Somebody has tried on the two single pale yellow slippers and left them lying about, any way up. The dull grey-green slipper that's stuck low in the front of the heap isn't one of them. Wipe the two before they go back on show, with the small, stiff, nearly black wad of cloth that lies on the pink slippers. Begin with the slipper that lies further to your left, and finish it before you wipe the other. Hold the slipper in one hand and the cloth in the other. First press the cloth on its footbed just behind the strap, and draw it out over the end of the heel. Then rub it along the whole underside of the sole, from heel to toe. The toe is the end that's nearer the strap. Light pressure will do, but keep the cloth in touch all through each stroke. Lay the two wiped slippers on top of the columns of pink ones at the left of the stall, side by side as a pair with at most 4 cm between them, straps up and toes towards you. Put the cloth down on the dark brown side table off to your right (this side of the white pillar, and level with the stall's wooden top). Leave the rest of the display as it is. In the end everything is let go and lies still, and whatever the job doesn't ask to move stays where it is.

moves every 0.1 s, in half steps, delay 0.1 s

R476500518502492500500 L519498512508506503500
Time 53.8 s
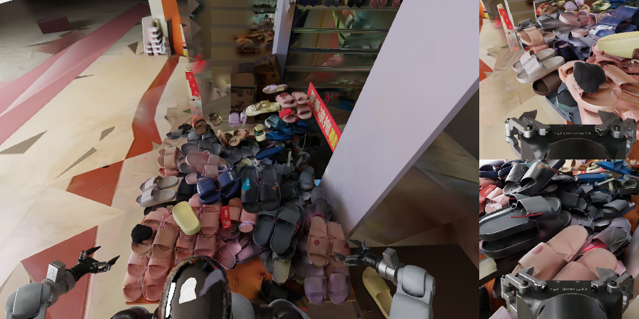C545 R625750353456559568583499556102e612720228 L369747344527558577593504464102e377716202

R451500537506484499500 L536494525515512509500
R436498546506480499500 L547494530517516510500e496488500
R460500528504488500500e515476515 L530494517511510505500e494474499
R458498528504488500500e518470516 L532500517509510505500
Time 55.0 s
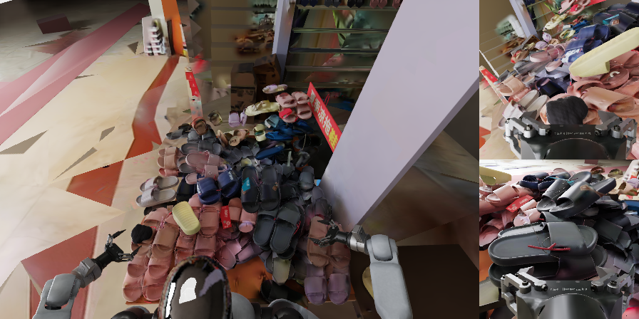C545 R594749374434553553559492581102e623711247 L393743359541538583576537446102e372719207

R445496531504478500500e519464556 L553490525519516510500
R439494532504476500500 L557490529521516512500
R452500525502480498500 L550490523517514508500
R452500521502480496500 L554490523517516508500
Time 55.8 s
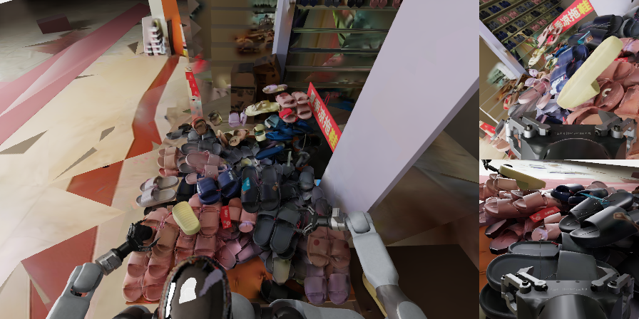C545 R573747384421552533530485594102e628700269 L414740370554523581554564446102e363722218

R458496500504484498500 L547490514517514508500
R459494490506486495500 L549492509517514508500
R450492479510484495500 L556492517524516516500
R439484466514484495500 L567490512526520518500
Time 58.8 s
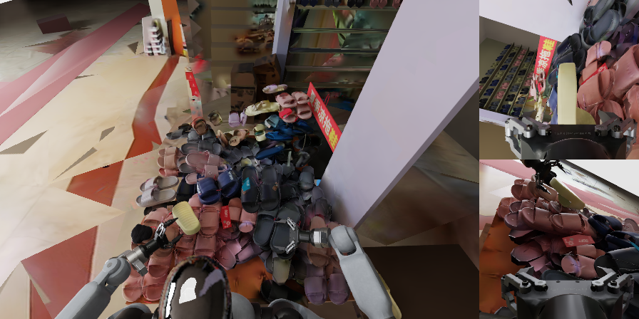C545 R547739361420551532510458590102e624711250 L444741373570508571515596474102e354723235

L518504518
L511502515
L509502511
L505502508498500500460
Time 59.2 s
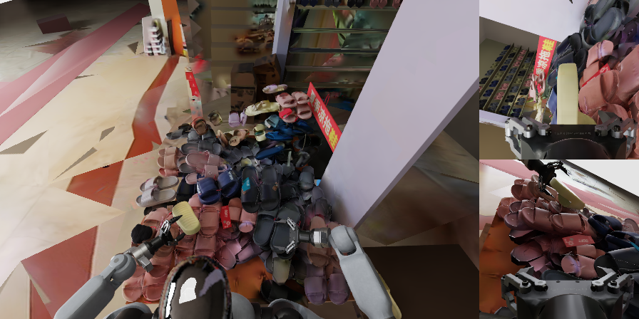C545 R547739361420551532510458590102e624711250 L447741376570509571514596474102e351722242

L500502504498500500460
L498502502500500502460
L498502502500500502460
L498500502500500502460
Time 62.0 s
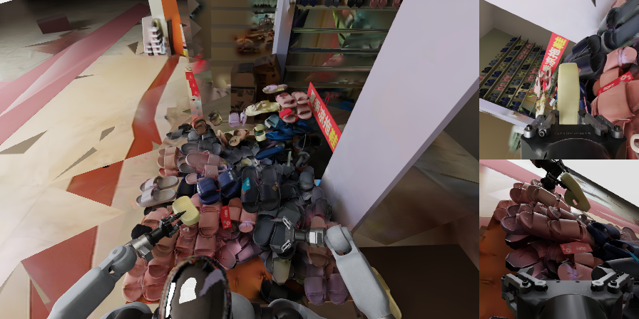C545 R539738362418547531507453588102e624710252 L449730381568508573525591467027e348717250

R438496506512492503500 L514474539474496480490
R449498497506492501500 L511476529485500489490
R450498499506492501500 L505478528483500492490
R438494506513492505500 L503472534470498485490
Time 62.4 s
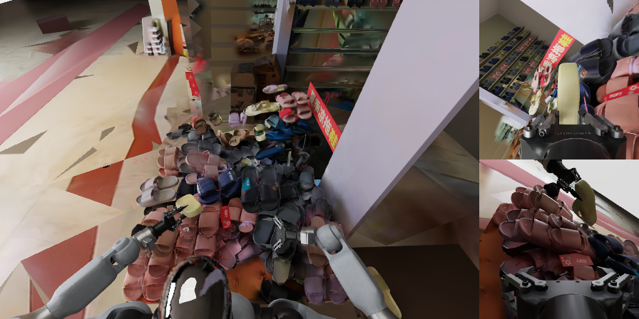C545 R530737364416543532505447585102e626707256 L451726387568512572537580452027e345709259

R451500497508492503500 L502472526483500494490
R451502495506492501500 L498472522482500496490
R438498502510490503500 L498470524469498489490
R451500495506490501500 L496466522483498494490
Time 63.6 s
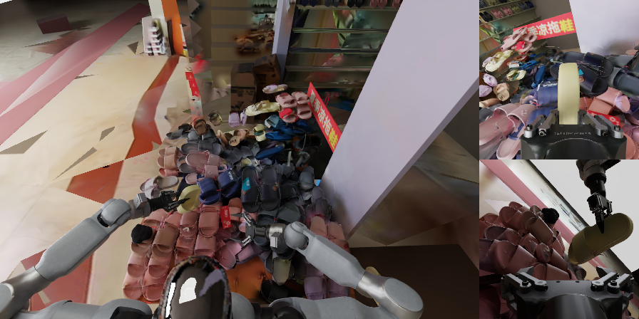C545 R492731366407526526498425566102e626693286 L449713393572544554550523416027e345684276

R427500489513488505500 L474484498465496491490
R425500489513488505500 L475486494465496489490
R427498489515490505500 L471490493467496487490
R429498491515492505500 L469496489466496485490
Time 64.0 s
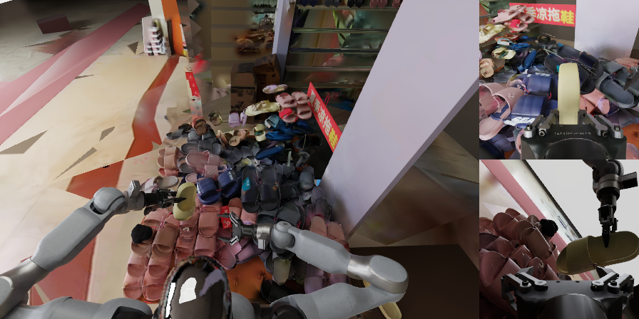C545 R478729365404519523497418557102e622689301 L445711390575551543552496415027e346679278

R429498491515490505500 L466502485468496481490e501490492
R427498489515490505500 L466510481468494479490e499496486
R433498494513492505500 L464514479472494479490
R443500491511494505500 L470510479480496480490
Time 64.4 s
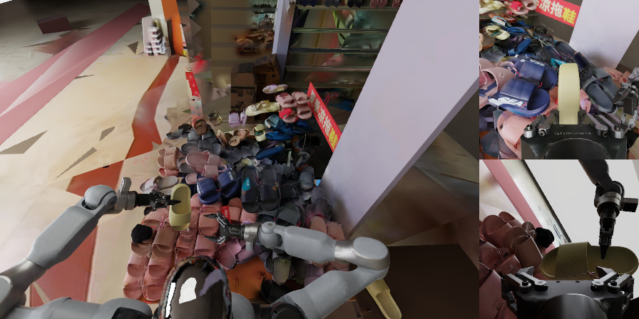C545 R465728363403513519497412548102e617687314 L440713386580549534552472419027e346679277

R455502496508496503500 L474510484484496481490
R476504496 L485500491491496489490
R480502498504498502500 L487502493493496493490e499502486
R478502500506498501500 L487502491495498490490e499504484
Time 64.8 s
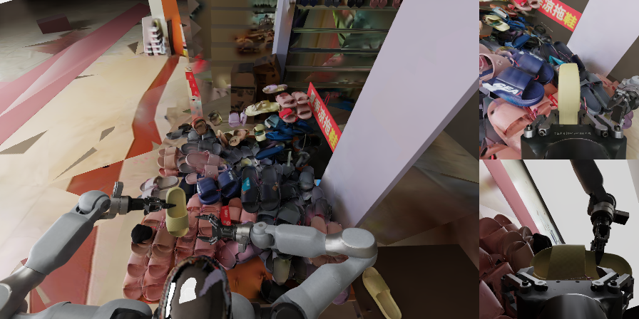C545 R457727362402509517499409542102e611687323 L436715382584543532550457425027e344686273

R476504498504496502500 L489506489493498491490
R482502500 L489504493495498490490
R486502499502498500500 L491500495497498492490
R486502499504500502500 L491500495497498494490
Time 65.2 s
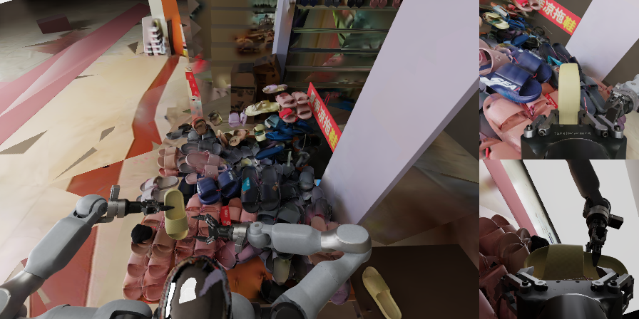C545 R454726362401508515499408540102e609688326 L434717380587540531548451427027e344688271

R488502501 L493500495498498496490
R488506497500498500500 L493500495497498494490
R488502499502498500500 L495500494497500494490
R490502501 L496500496498500496490e502486496
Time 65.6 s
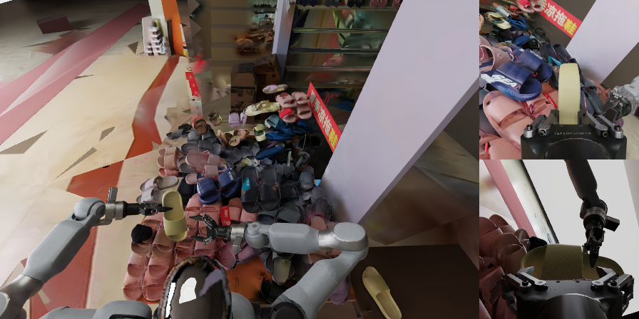C545 R451726361401507515499407538102e607688328 L433717379588538530547448429027e344689269

R494504501 L496498500e502484498
R498504500 L496496500
R498504500 L498494502
L498496502
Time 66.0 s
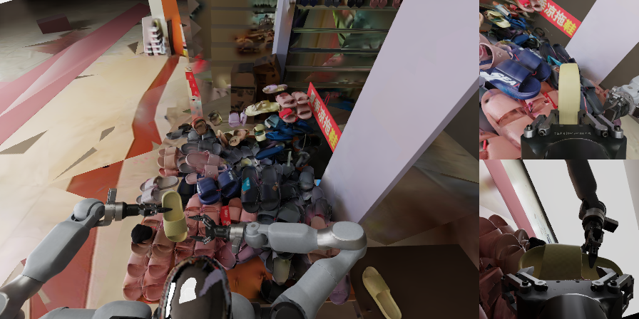C545 R451726361401507515499407537102e606688329 L433717379588537531547447429027e344688269

hold
hold
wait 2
R476504506500498502500
R459506508498498504500
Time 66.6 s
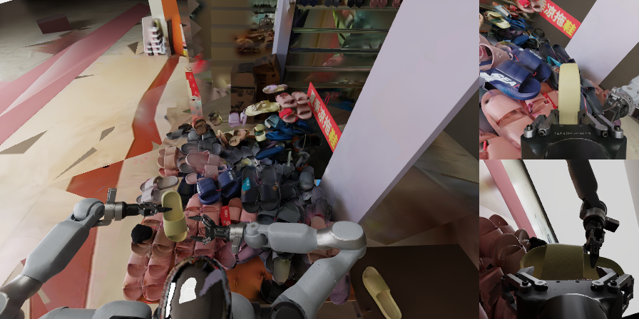C545 R450727362401506514499407537102e605688330 L433717379588537531547447429027e344688269

R457506508498498504500
R474504504
R478502504
R478502504
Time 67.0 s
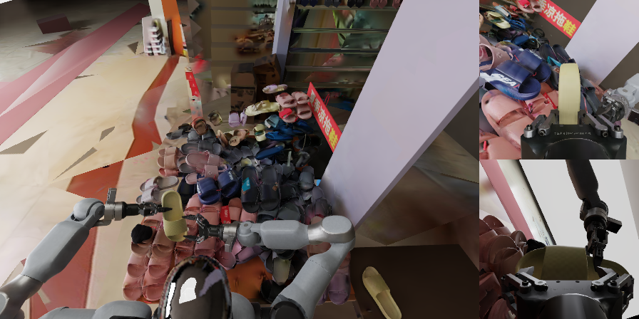C545 R443728363401504513501407538102e600690336 L433717379588537531547448429027e344688269

R478500502
R486500503
R488500503
R488500503
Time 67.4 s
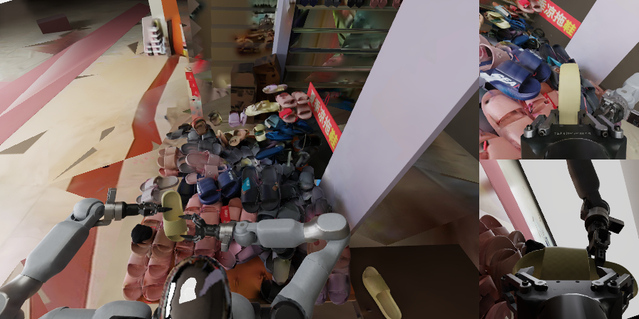C545 R439728363401504513501407538102e596690339 L433717379588537531547448429027e344688269

R486500501
R490500501
R490500501
R488500503e485490509
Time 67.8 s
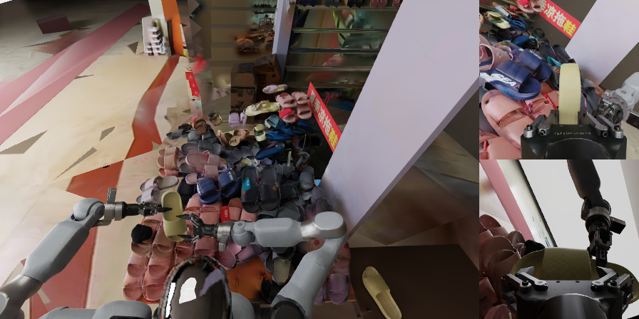C545 R437728363401504513501407538102e594691341 L433717379588537531547448429027e344688269

R492500501e489488507
R498502500500500500460
R502500502500500500460
R500500502500500500460
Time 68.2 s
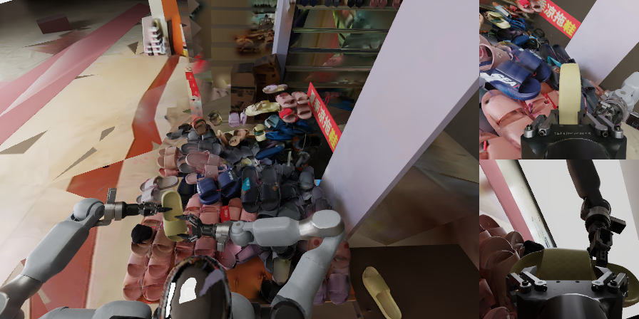C545 R436728364401504513501408538086e593690342 L432717379588537531547448429027e344688269

R500500500500500500473
R500500500500500500473
R500500500500500500473
hold
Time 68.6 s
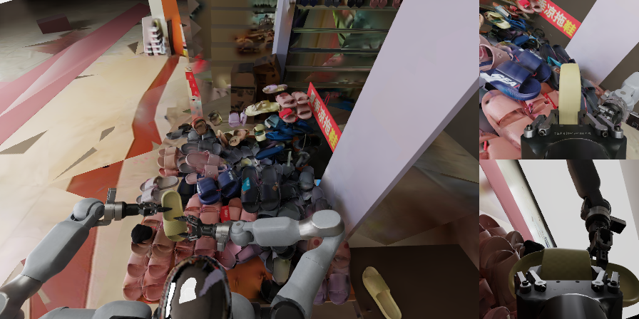C545 R436728364401504513501408538078e593690342 L432717379588537531547448429027e344688269

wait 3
L500500500500500500540
L500500500500500500540
L500500500500500500540
L500500500500500500540
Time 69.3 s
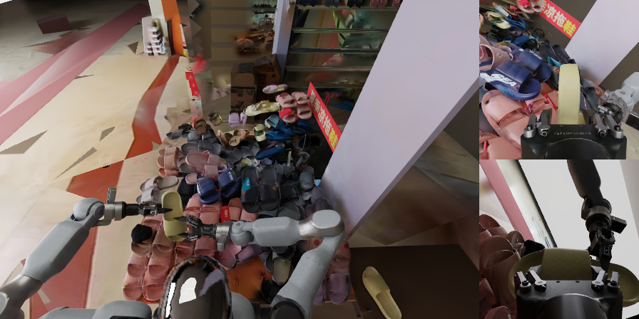C545 R436728364401504513501408538078e593690342 L432717379588537531547448429059e344688269

L500500500500500500537
L500500500500500500526
L500500500500500500511
hold
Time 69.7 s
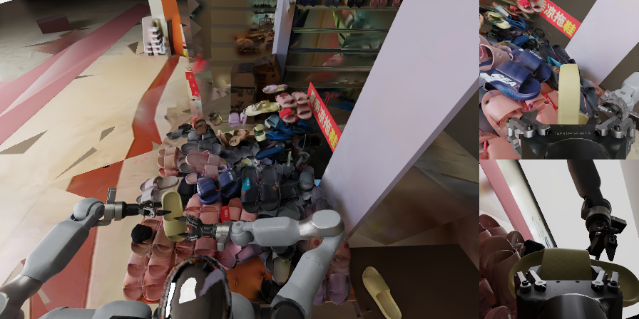C545 R436728364401504513501408538078e593690342 L432717379588537531547448429101e344688269

hold
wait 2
L487496495
L475490490
L453482486e510436475
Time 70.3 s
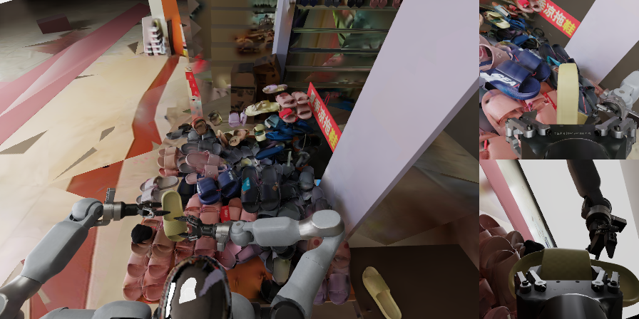C545 R436728364401504513501408538078e593690342 L431716378588537530547448429102e344687268

L436478482e517396472
L438488486505504514500
L455502486510514525500
R502500502498498496490 L471506487515518529500e521430512
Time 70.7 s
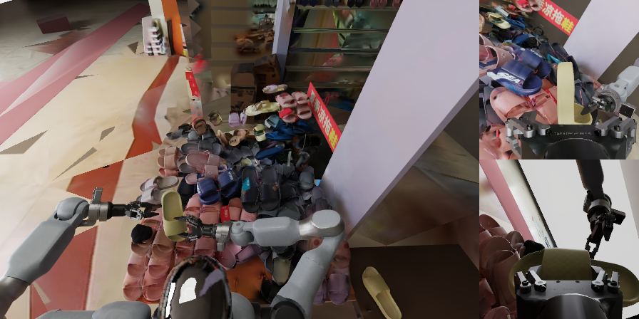C545 R436728364401504513501408538078e593689342 L420713373586543527546454424102e347672265

R504500504493496491490 L475508490517518529500e529412511
R507498507493494489490 L483520488513520531500
R509498507493494489490 L487524489513520529500
R511500511493494487490 L491522489515520529500
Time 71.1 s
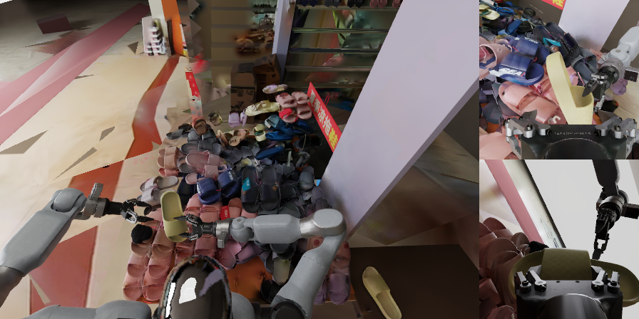C545 R436728364401511510494410542078e593686341 L417715371580556521543471415102e351661267

R513498509493494487490 L493524489515520529500e521456510
R513496513493494487490 L497524486513522529500e523454512
R513500511493494487490 L495526486511524529500
R513498513493494487490 L495526488511524529500
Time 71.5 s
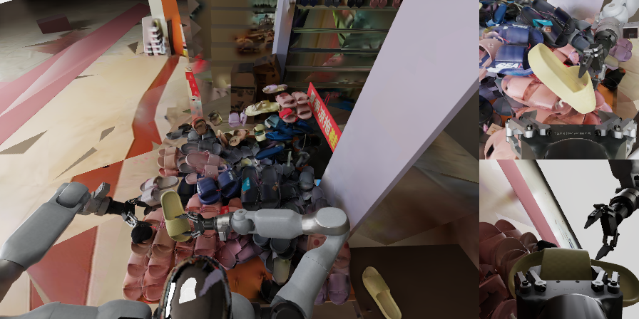C545 R438729365402521504483413547078e593681340 L415720369569570517534489406102e355654268

R513498509493494487490 L493526491513524529500
R513498509493494487490 L493524491513524529500
R513500507493494487490 L493524491511524527500
R513498509493494487490 L493522491511526527500
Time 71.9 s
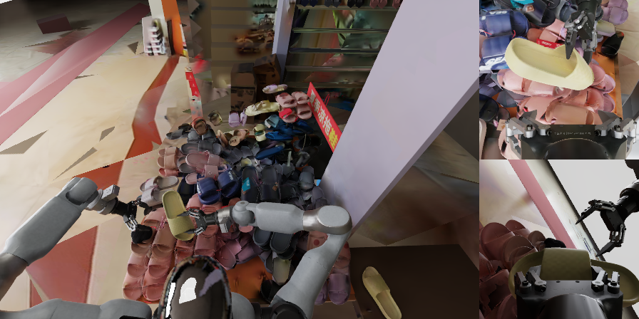C545 R441729367405531498473418551078e593676339 L413724367556582513518503402102e358648270

R513498509493494487490 L491522491511526529500
R513498511493494487490 L491520493511524529500e531460505
R513498509493494487490 L493520493511526527500e533460505
R515498509493494487490 L489522491509526527500
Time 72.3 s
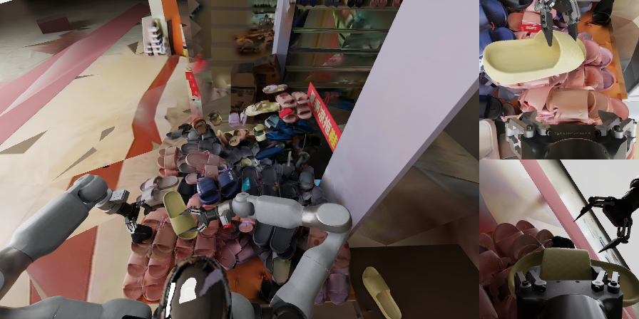C545 R444729368408539492463425554078e591672339 L411728365540591511498513401102e363641271

R515498509493492487490 L489522491509526527500
R515498509493494487490 L489518493509526527500
R515498509491494487490 L489518493509526527500
R515498507491494487490 L489516493511526527500
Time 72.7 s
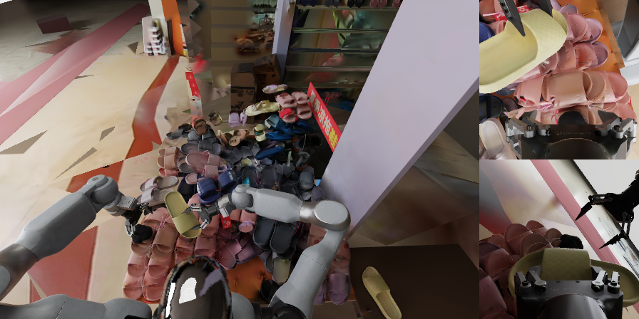C545 R446730369413548485453432556078e588669340 L407732364522597512476517404102e368636271

R515498511493494487490 L491516493511526527500
R517498508493494487490 L491514493509528527500
R517498508493494489490 L489514493509528527500
R517498508493494489490 L489514495509526527500
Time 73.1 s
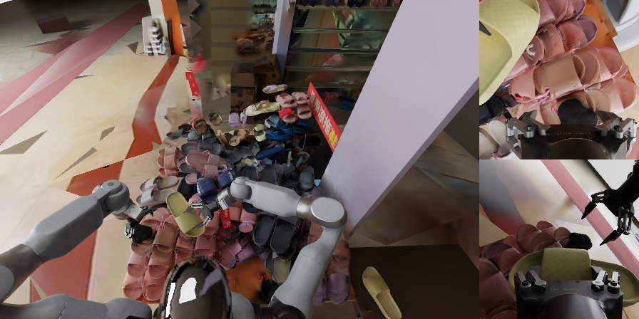C545 R450729370419554479445440558078e585666341 L404734363505599516455517412102e372632271

R517498508491494487490 L491514493509526527500
R515498509491494487490 L491514493509528527500
R515498509493494487490 L491514493509528527500
R517496506493494487490 L491514493509528527500
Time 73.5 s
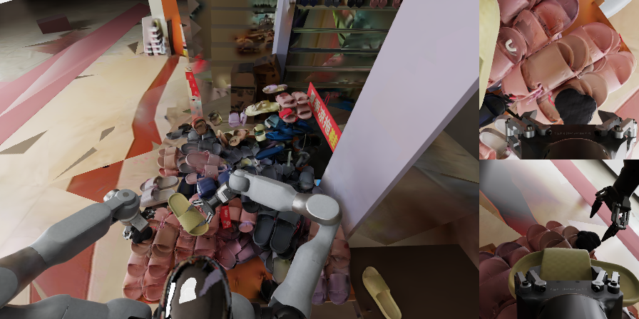C545 R453730371426561471436450558078e580664343 L401737363487596525434510425102e376628269

R517496508493494487490 L491514493509526527500
R511498507495496492490 L497510494503516516500
R509498505495496494490 L499510494503514514500e500500500
R512498501493496493490 L494508499506516518500e500500500
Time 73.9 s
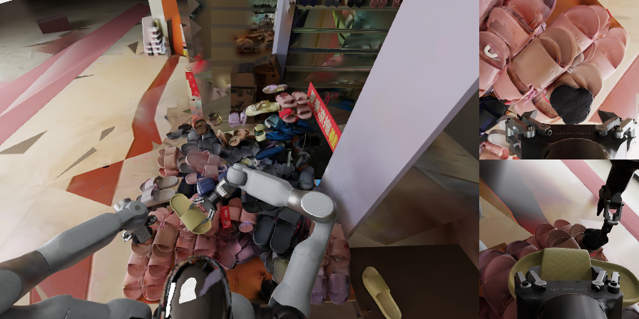C545 R455729372431564467431456558078e577662344 L399738362477592531425503434102e379626269

R510498503493496493490 L497514492503518516500
R510500503495496492490 L497512494503516514500
R508500503495496492490 L495510492505514514500
R508498503493496493490 L495510492505514516500
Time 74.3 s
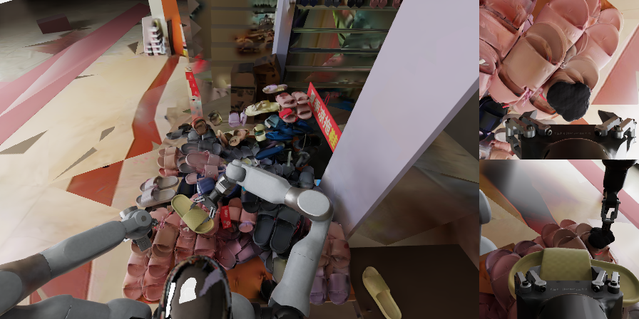C545 R457729373437567462427463557078e573662345 L398740362470587539417496445102e380626269

R508498503495498492490 L497510492503512514500
R504500502 L500508496501506506500
L502504498
hold
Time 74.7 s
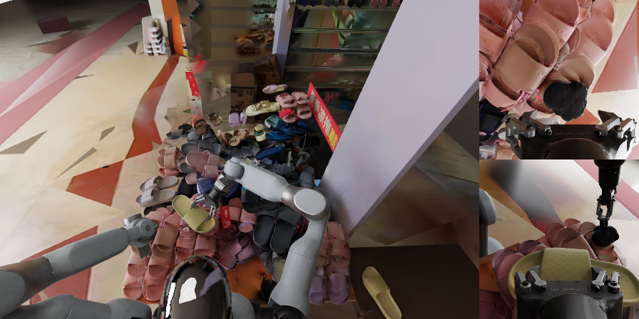C545 R458729373439568460425466557078e571662346 L397741361467585541415492449102e381625269

hold
hold
hold
hold
hold
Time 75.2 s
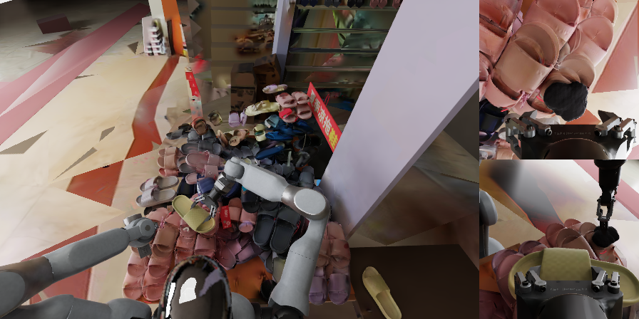C545 R458729373439568460425467557078e571662346 L397741361467585542415492449102e381625270

L491528513498502502500
L482554524498504502500
L485542513
L491528509
L490526517
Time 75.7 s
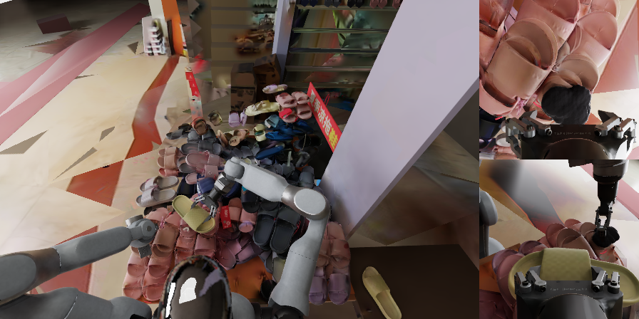C545 R458729373439568460425467557078e571662346 L395749364467585542414490451102e380626277

L487528513
L491522511
L493514509
L495512507
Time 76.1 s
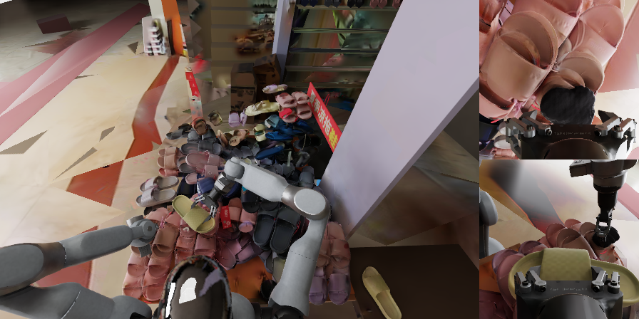C545 R458729373439568460425467557078e571662346 L393753366467585541414490451102e380627282

L496506504500500500460
L498502502500500500460
L500500502500500500460
L500500502500500500472
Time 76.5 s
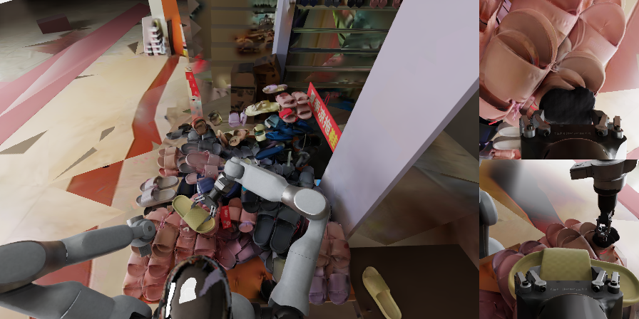C545 R458729373439568460425467557078e571662346 L392754367467585541414490451073e380627283

L500500502500500500475
L500500502500500500475
L500500500500500500475
L502488500
L502476502
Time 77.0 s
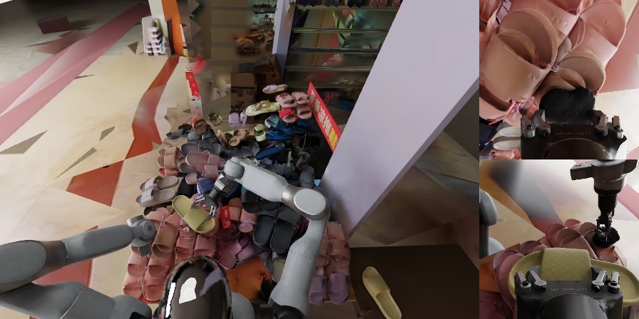C545 R458729373439568460425467557078e571662346 L393754367467585541414490451072e380627282

L504450504e494498462
L505432506e495496450
L505454508
L499482506
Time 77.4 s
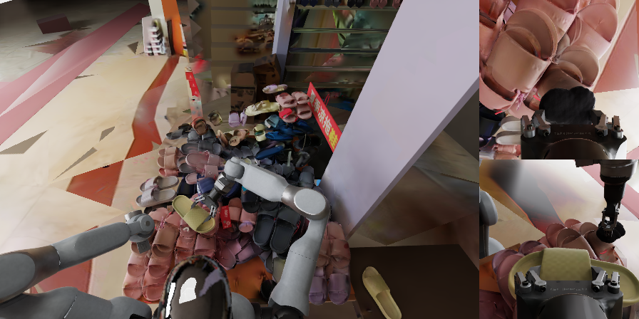C545 R458729373439568460425467557078e571662346 L394744367467585541414490451072e379627276

hold
hold
R502504502 L516488517500516500490
R502506502 L531478531500532500490
R504510502 L540472540502538500490
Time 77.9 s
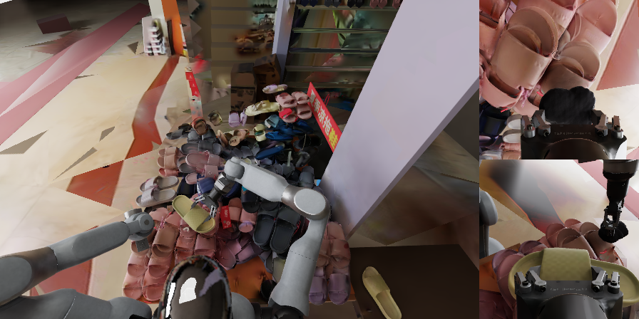C545 R458729373439568460425467557078e571662346 L396743369470585543410489458072e378627275

R504512502 L542472538504538500490
R502512502 L541472534504538500490
R502510502498500498490 L543472530502538500490
R504510500 L543472530504538500490e465530487
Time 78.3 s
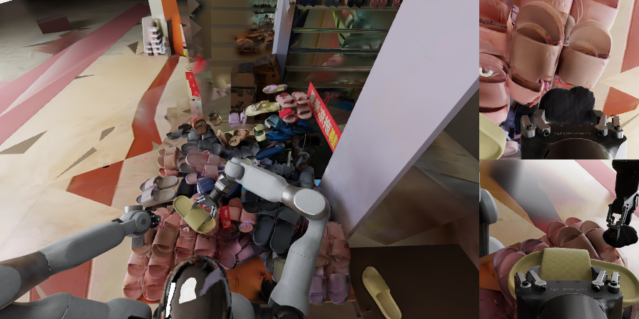C545 R459731374439569460425467557078e571662346 L404738376483585551402489485072e374630271

R502510500 L543470528504536500490e461536490
R502512500e496492498 L546472522504536498490
R502512500e496492498 L546470524506538499490
R502508500 L544474520504538500490
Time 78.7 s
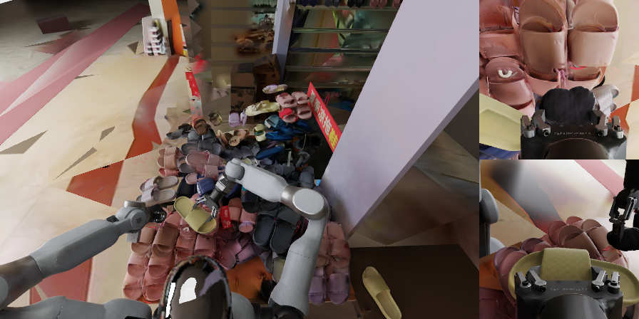C545 R460732374440569459425468557078e571662347 L413733381498583555401489513072e368636269

R500506500500500498490 L546474518504538500490e491510495
R500506498 L546474516504538500490e500500496
R500506498 L539474512504538502490
L542474514504536502490
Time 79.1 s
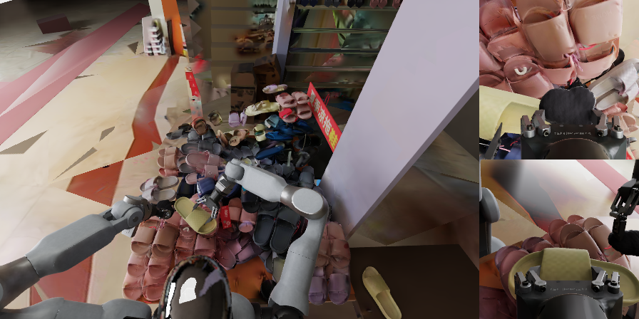C545 R460733374440569459424469558078e570662347 L423728384514582556409488540072e365639269

L545478514504536500490e503496510
R500498496 L547482512504538500490e515482511
R500496496 L539484512502536502490
R500496498 L523490508500520500490
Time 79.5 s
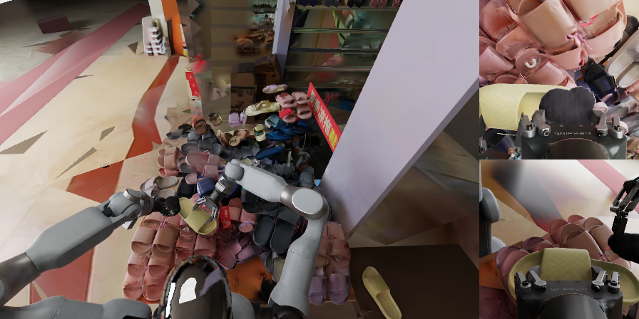C545 R460733373441569459424469557077e570661346 L433724386530581551426486566072e365639271

R498494498 L521490510502518500490e527470508
R498490496 L529494507504524500490e537460509
R497488494502500502490 L523496506502522502490
R498492496 L510500503500512502490
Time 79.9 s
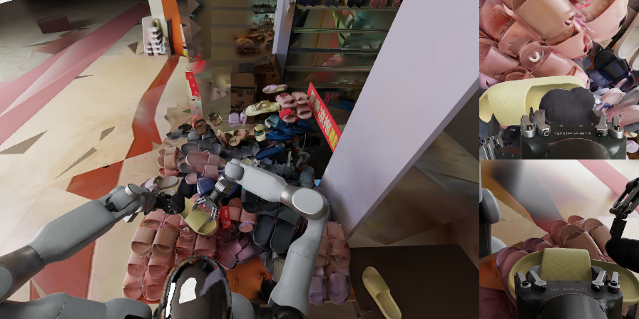C545 R459732373440569459424468557077e570661346 L438723388537580547436485576072e369635273

R500494498 L513496505500510502490e523478508
R500494500 L516496504502514500490e527476510
R500492498 L511500505502512502490
R500492498500500502490 L506502503500508502490
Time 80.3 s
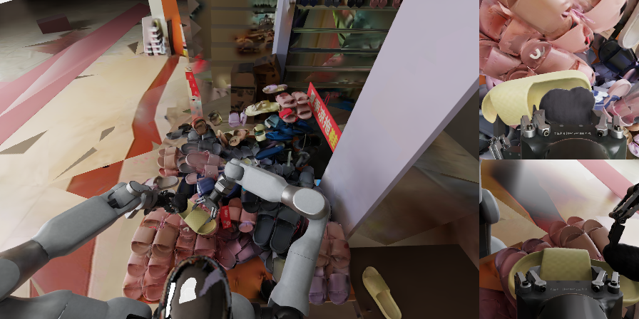C545 R459731373440569460424468557077e571660346 L441722388540580545443484580072e372633276

R500492498 L510500503500510500490
R498492498e495488494 L512498503500510500490
R498492498500498502490e495486494 L510498503500508500490
L510496503502508500490
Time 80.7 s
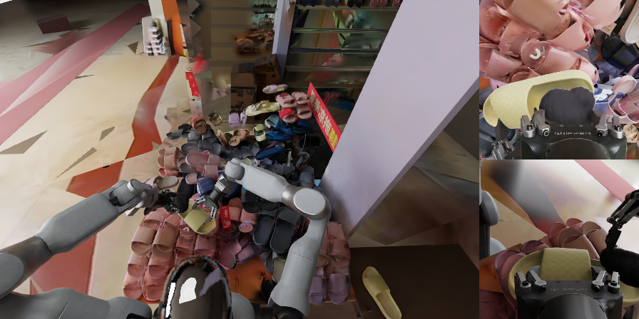C545 R459730372440569460425467557077e571659345 L443722389543580542447484583072e372632277

L506500501
hold
hold
hold
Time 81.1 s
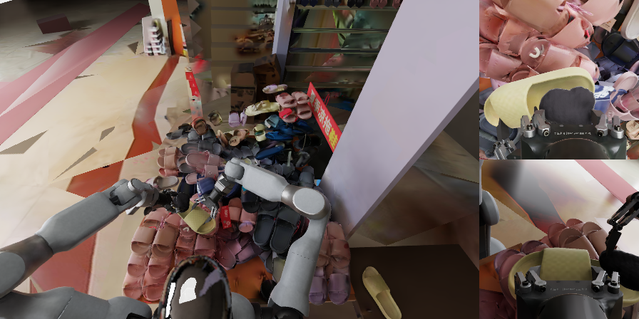C545 R459730372440569460425467557077e570658345 L443722389544580542449483585072e372633278

L508520495
L513540491
L515544489
L513534491
L508524497
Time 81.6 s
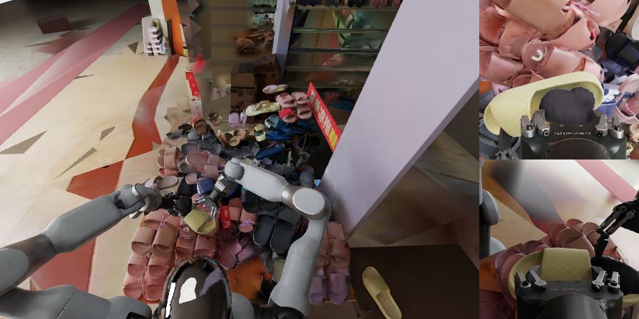C545 R459730372440569459424467557077e570658345 L445729388543580542450483585072e372633281

L506522499
L502516500
R498496498 L500510498
R496494498 L492506503
